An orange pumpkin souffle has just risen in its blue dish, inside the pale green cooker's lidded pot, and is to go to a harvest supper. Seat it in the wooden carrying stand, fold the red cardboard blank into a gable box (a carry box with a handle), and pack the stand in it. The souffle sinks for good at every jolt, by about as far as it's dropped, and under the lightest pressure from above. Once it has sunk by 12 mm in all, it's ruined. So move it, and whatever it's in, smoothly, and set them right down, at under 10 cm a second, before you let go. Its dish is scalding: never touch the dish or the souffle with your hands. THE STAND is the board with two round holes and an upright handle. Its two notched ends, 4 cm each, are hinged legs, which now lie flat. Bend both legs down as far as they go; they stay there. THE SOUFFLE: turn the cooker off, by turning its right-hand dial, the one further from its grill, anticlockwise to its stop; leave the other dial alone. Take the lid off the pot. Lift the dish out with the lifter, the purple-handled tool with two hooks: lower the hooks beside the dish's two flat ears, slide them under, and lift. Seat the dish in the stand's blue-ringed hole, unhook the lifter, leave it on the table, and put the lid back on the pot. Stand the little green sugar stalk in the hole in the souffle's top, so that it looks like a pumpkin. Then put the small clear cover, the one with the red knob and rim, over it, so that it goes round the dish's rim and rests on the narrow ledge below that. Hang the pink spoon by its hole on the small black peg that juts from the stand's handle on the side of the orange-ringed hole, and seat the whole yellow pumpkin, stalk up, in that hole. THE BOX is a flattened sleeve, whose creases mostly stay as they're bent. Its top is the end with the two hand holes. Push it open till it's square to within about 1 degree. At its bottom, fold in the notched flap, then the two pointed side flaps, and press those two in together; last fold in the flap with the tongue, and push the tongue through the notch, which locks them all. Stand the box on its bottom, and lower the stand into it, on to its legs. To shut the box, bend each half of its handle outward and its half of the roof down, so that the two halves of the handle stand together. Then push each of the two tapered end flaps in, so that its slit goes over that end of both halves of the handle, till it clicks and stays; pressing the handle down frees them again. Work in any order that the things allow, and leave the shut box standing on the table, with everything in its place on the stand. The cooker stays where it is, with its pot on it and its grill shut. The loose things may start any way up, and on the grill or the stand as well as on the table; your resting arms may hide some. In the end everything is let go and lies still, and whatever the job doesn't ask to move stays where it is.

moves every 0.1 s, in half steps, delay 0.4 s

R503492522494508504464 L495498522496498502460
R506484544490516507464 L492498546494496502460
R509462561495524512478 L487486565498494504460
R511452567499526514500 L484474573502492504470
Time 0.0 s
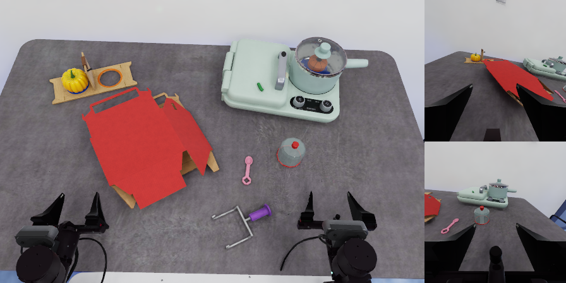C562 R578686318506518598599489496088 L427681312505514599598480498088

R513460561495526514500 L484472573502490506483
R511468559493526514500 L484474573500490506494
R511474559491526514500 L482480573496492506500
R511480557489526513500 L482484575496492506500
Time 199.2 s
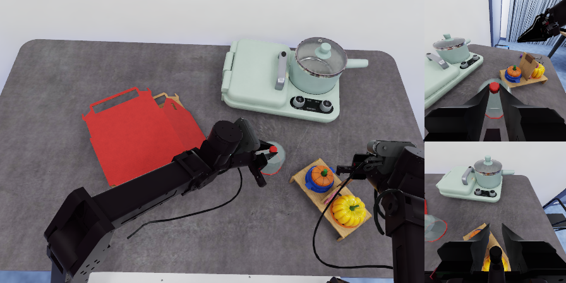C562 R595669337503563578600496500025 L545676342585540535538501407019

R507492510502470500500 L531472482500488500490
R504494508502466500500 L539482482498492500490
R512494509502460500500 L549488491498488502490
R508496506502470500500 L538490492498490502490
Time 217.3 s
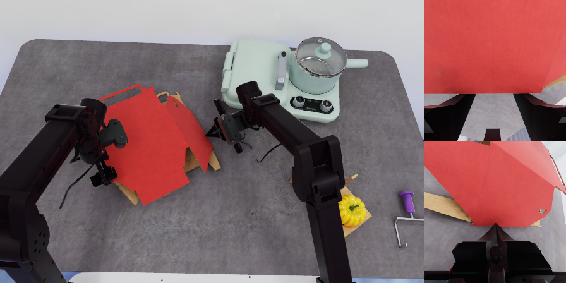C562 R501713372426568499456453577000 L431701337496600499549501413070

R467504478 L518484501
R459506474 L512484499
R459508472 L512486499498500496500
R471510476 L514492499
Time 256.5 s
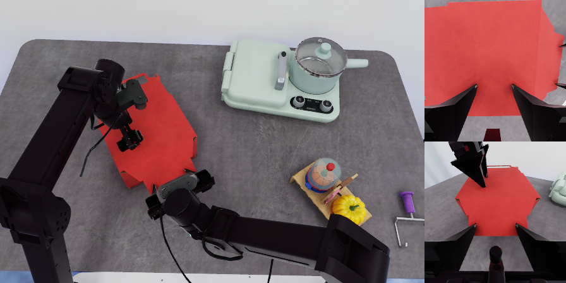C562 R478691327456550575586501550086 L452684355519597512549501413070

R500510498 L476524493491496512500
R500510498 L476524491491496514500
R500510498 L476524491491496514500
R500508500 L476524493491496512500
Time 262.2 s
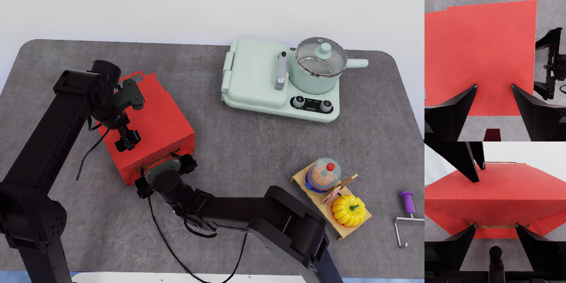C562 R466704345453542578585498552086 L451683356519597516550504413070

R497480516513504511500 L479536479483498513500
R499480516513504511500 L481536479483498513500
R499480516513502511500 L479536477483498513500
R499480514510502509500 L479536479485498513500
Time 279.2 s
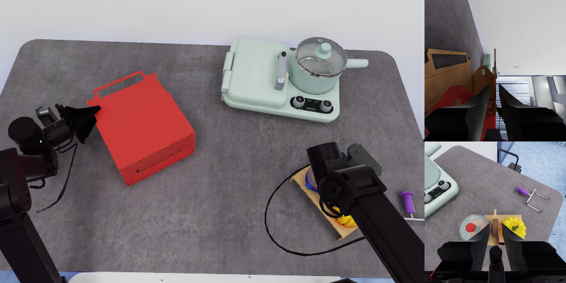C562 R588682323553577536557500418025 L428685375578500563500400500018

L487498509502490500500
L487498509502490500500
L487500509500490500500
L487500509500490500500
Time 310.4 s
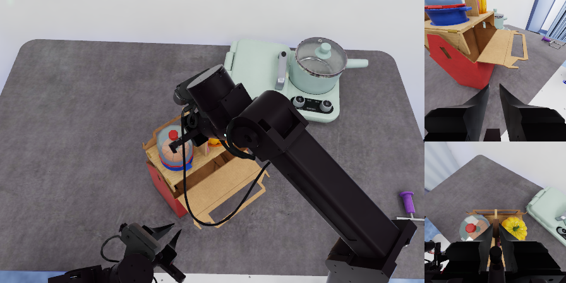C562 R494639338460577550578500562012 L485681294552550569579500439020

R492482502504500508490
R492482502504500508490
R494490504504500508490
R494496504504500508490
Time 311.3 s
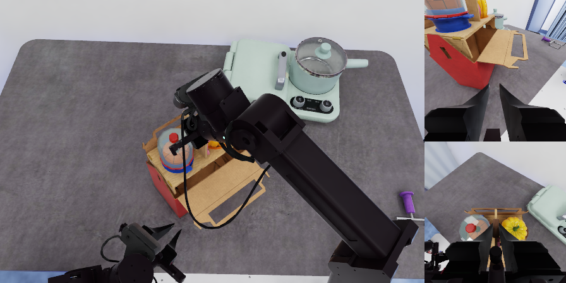C562 R494642338461578549578500562012 L485681294552550569579500439020

R488518503505498510490
R488520505505498512490
R488522505505498512490
R488524505505498510490
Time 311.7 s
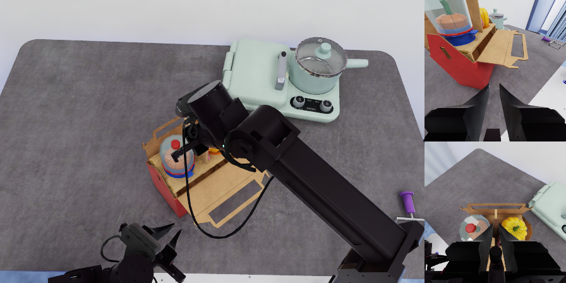C562 R494648338461578549578500562012 L485681294552550569579500439020

R488526505505498510490
R488528503505498510490
R488528505505498510490
R486522507505498510490
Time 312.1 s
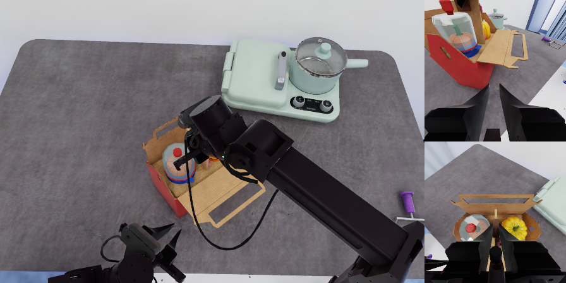C562 R495658337461578549579500562012 L485681294552550569579500439020

R486516507505498510490
R486510507505498512490
R488506505505498510490
R488500505503498510490
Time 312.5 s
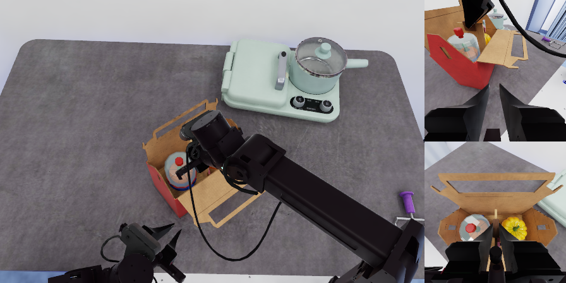C562 R495669337461578549579500562012 L485681294552550569579500439020

R486496505503498510490
R486494507503498510490
R486494505503498510490
R488494505503498510490
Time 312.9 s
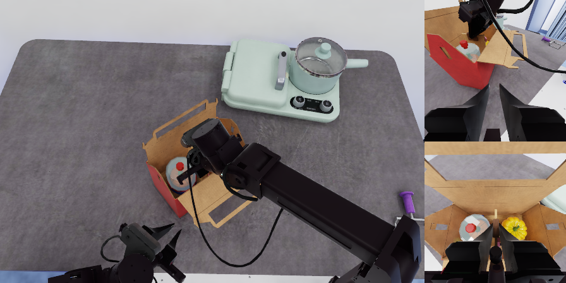C562 R495675337461578549579500562012 L485681294552550569579500439020

R488496505504498508490
R488494505504498508490
R486492505504498508490
R488494505504498508490
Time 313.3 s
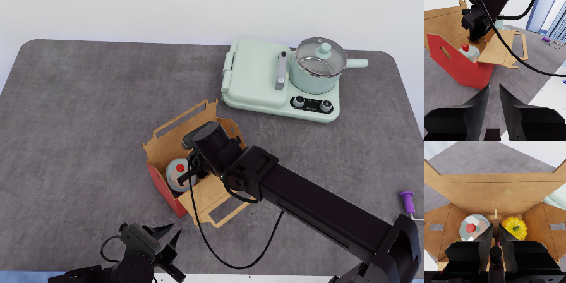C562 R495678337461577550579500562012 L485681294552550569579500439020

R488496505504498506490
R490498505504498506490
R490496505504498506490
R492498504502498504490
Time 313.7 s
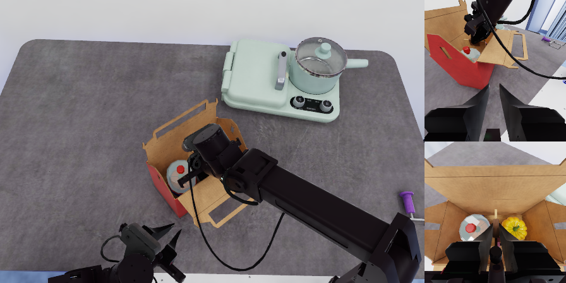C562 R495680337460577550579500562012 L485681294552550569579500439020

R494500502
R494504502500498502490
R496506500
R496506500
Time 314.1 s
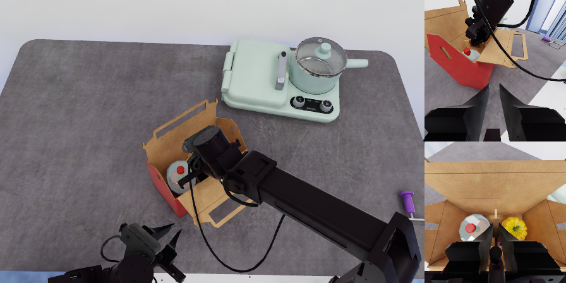C562 R495681337460577550578500562012 L485681294553550569579500439020

R496504500
R496504500
R496504498
R496504498
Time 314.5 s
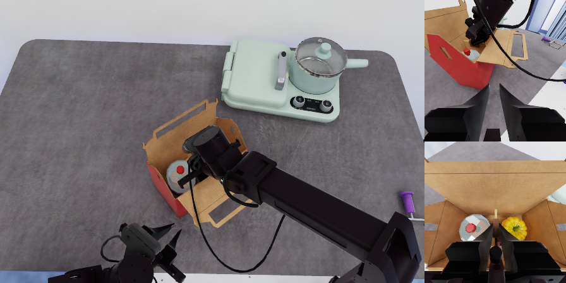C562 R495681337460576551578500562012 L485681294553550569579500439020

R496504500
R496504500
R496504498
R496504498
R496504498
R496506500
R496504500
R496504500
R496504500
R496504500
R496504500
R496504500
R496504500
R496504500
R496504500
R498504498
R498504496
R498502496
R498502496
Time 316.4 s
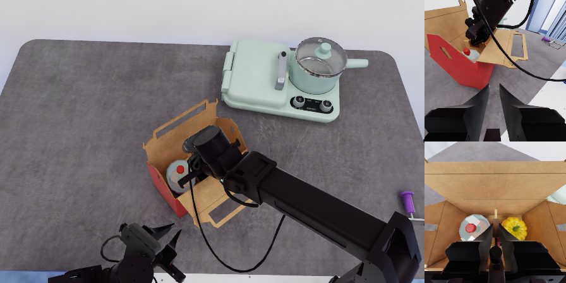C562 R495681338460576551578500562012 L485681294553550569579500439020

R498502496498500498514 L500500500500500500480
R498502496498500498514 L500500500500500500480
R500504496498500498510 L500500500500500500492
R504498498
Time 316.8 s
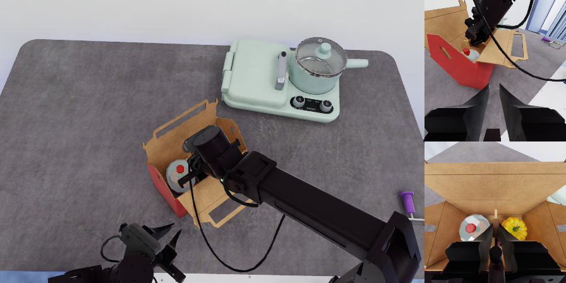C562 R495681338459576551578500562012 L485681294553550569579500439020

R504498498
R504496500
R504496500
R504498498
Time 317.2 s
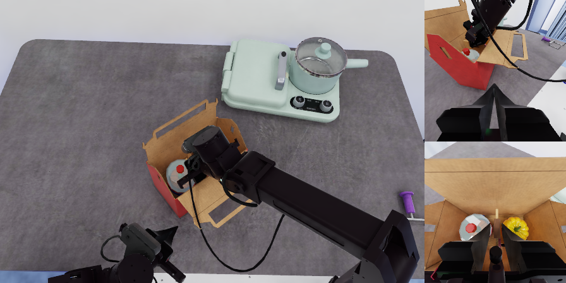C562 R494682338459576550578501563024 L485681294553550569579500439000

R504482498
R504466498
R510446495
R519436487
R529430477
R540432472
R540442472498500498500
R549450485500490500500
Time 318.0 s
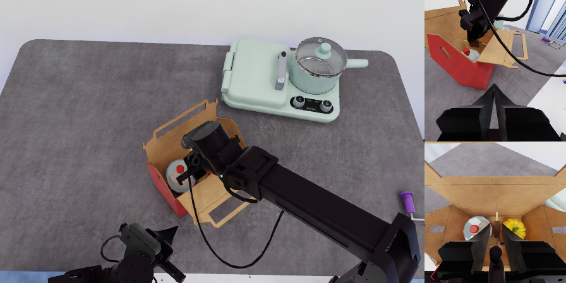C562 R494675338459576550578501563024 L485681294553550569579500439000

R560456495504478502500
R554466503504482500500
R550480509506474502500 L519496515
R553492517506466504500 L536492530
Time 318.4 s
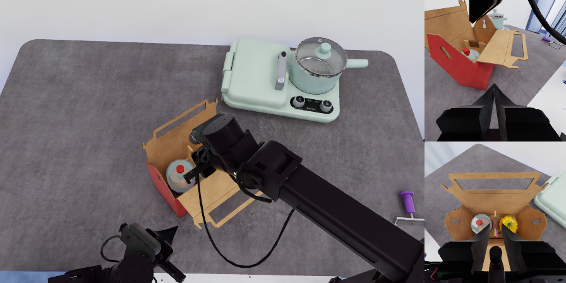C562 R499663334457575550577502564024 L485681294553550569579500439000

R561488525508462506500 L546472534
R557488525510458509500 L546456534
R549496525508456508500 L523440525
R545504526508458508500 L499436518
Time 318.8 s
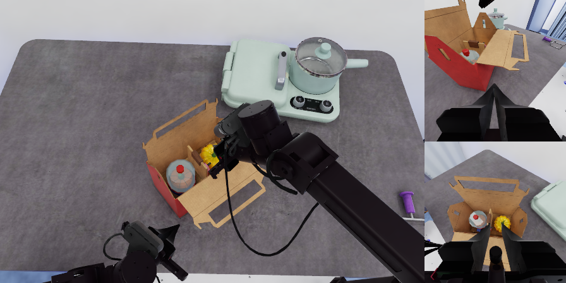C562 R507658335449573546569503572024 L486681295552550569580501440000

R536514530508458508500 L477442525
R532520532508458508500 L466454536
R524532535508458508500 L466476536
R518540537506458508500 L472490531
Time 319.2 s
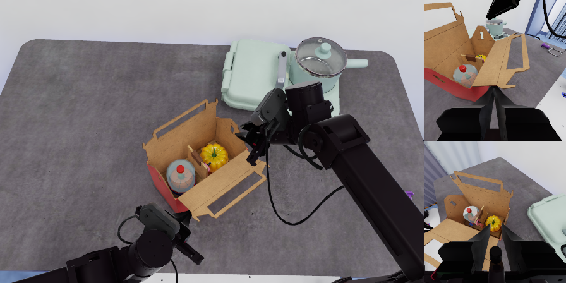C562 R521657344433566534549504587024 L494672302553549569580500440000

R507524518504472506500 L485498515
R504516506502480504500 L487500513
R503510510502482506500 L485502517
R500512504498486504500 L483504521
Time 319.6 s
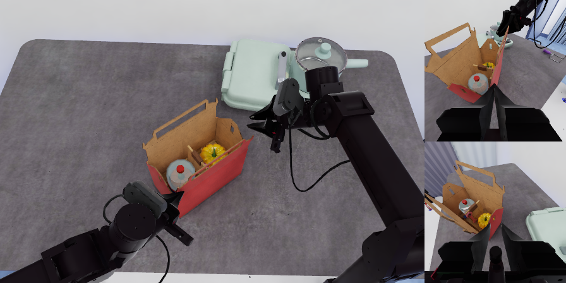C562 R527663354423560520526501597024 L488663309552549570580499440000

R502508492496494500500 L485508519
R499494488 L489508515
R499492490 L491508512
R499492490 L490502497
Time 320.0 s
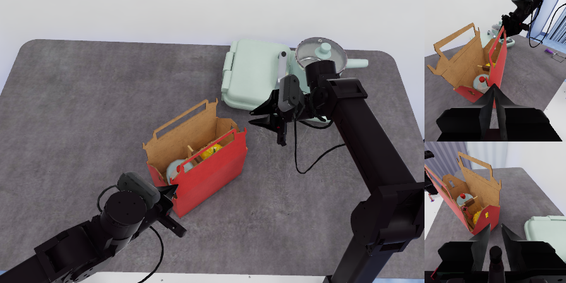C562 R528666358419557513514498599024 L486663312552550569580500440000

R499492490 L487500485
R499494488 L470498466
R499494488 L452500451498502504500
R499494488 L462504462
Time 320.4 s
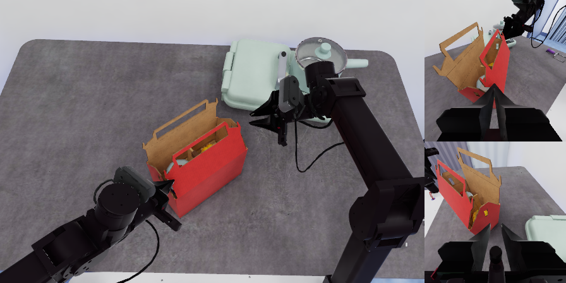C562 R528668359419558511512499599024 L483664315553550569579499439000

R499494488 L462510502498514506500
R499494488 L454512534498528506500
R499494488 L460506534500532504500
R498494492 L470504532500536504500
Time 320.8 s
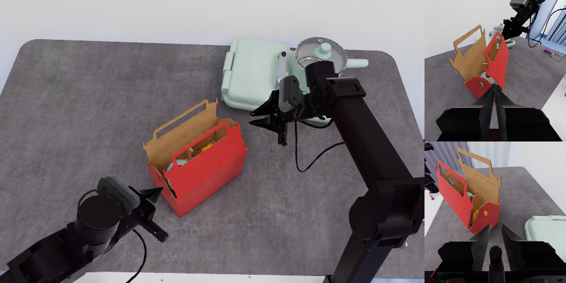C562 R528668359419558511512499599024 L477661308554548569579500439000

R498496496 L468502540500538504500
R498498498 L468502540500536504500
L472502541500536502500
L472504545500534502500
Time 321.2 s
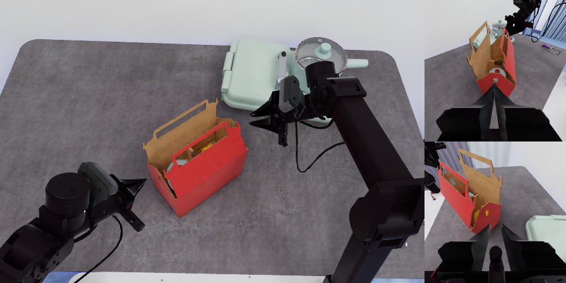C562 R529668358419558510512500599024 L468662314558550564574500432000

L469504550500534502500
L485504527500524500500
L521504521498516498500
L550498533498514498500
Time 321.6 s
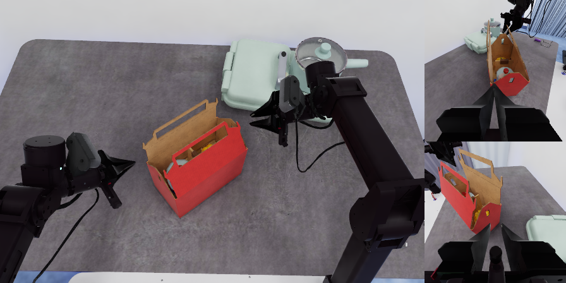C562 R529668358419558510512500599024 L460662326569553549558501418000

L546500532498510498500
L536502506
L535502484
L533502476
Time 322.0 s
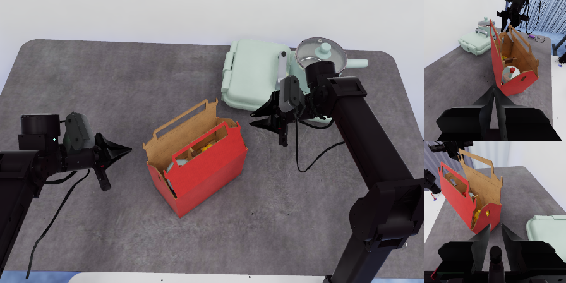C562 R528668358419558510512500599024 L460663334575553540546502411000

L525506475
L521510475
L521510475
L515510483
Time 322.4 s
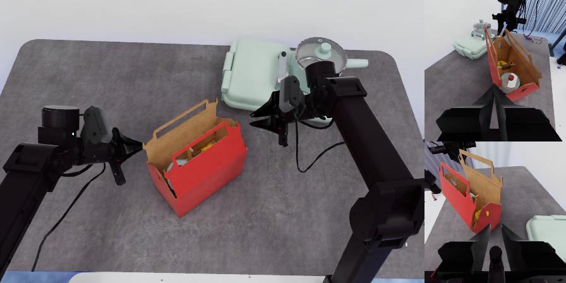C562 R528668358419558510512500599024 L467662335576553538543502410000

L511506489
L491504489
L475500489
L464486470494496504500
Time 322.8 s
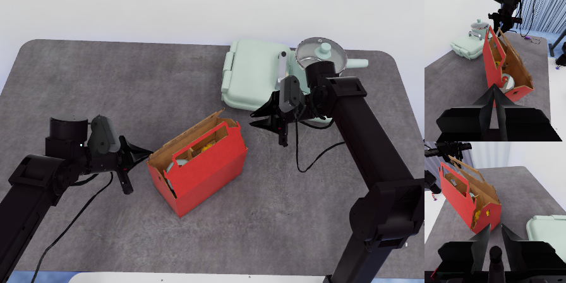C562 R528668358419558510512500599024 L471663331576553538544502410000

L464470452492490508500
L476476461492492506500
L494484464490490507500
L504486462487486509500
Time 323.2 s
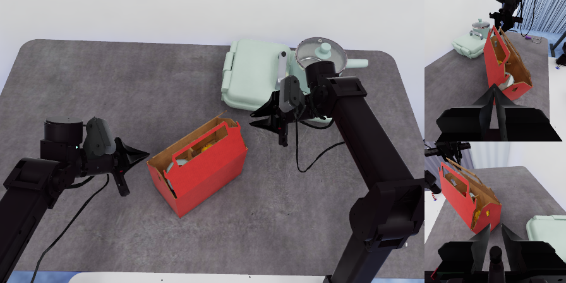C562 R528668358419558510512500599024 L467663329575554539546502411000

L508478460489486509500
L506484470490486507500
L503494476488488505500
L503494480490490505500
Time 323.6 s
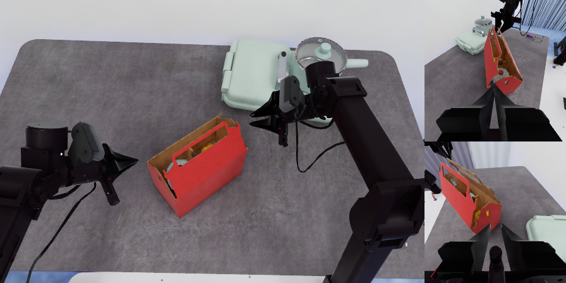C562 R528668358419558510512500599024 L464657322569558542551502414000

L503494482492492504500
L503496484494494504500
L503496484494494504500
L503496486494494504500
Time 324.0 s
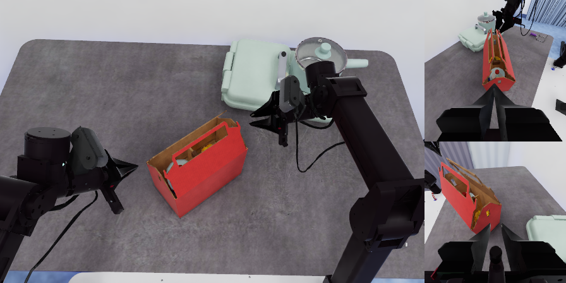C562 R528668358419558510512500599024 L465652317563563545557502418000

L501496486494494504500
L501500490494496502500
L500504492
L500504496
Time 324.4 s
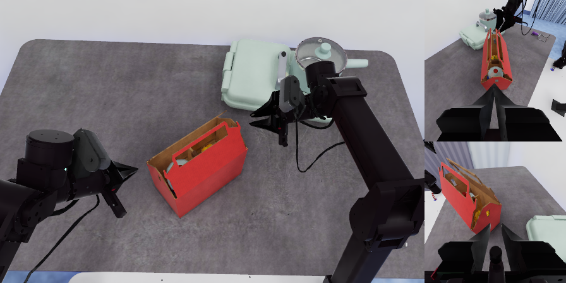C562 R528668358419558510512500599024 L466650315560565546560502420000

L500504496
L500504496
L500504496
L500504496
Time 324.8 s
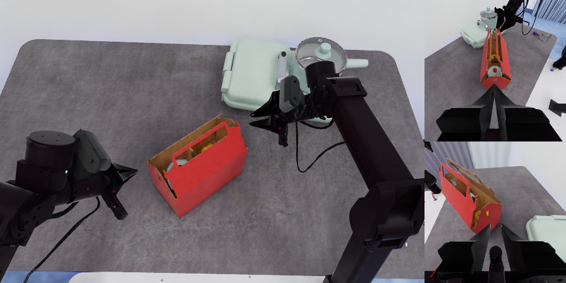C562 R528668358419558510512500599024 L466649314558566547562501421000

L500504498
L500504498
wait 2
L500502500500500500540
L500502498500500500540
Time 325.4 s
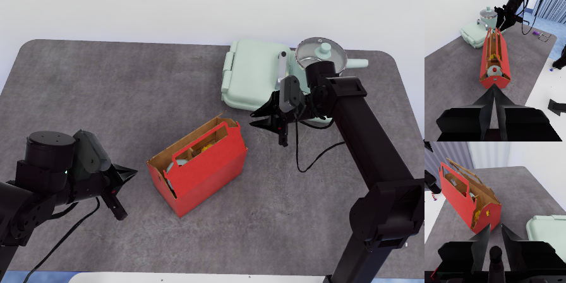C562 R528668358419558510512500599024 L466650313558567546562500421000

L500502500500500500540
L502502500500500500540
L502502500500500500540
L500502502500500500530
L500500502500500500514
hold
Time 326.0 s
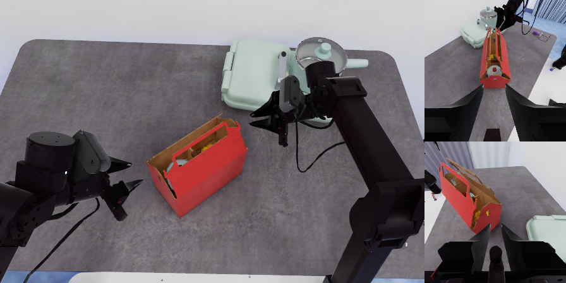C562 R528668358419558510512500599024 L466650313558567546562500421050

hold
hold
hold
hold
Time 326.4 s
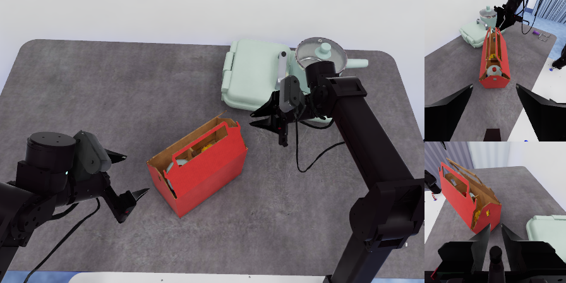C562 R528668358419558510512500599024 L466650313558567546562500421087

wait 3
L515506513496500508500
L531510526489500513500
L542522536483498521500
L546532540479496525500
L531524528485496519500
L525526521485496517500
L531528524483496519500
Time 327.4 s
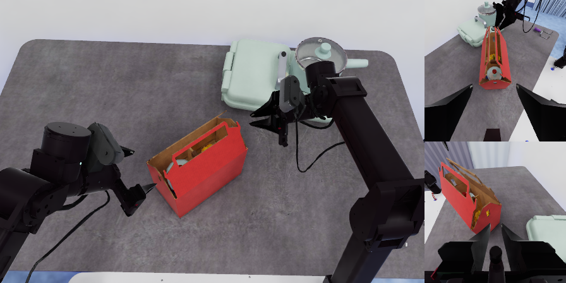C562 R528668358419558510512500599024 L471651317555572543561501420087

L535538526481498521500
L527540521483498521500
L513526511489498513500
L510524505489498513500
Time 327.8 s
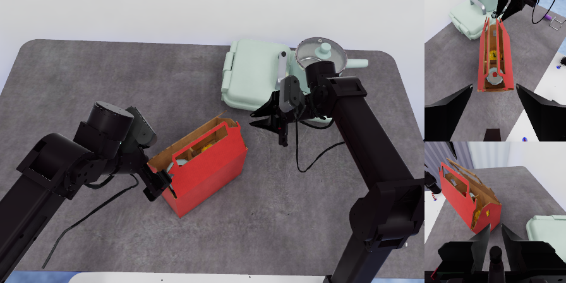C562 R528668358419558510512500599024 L478655323545582536561501421087

L510524505489498513500
L508526502489498511500
L502526500491498510500
L502522498493498510500
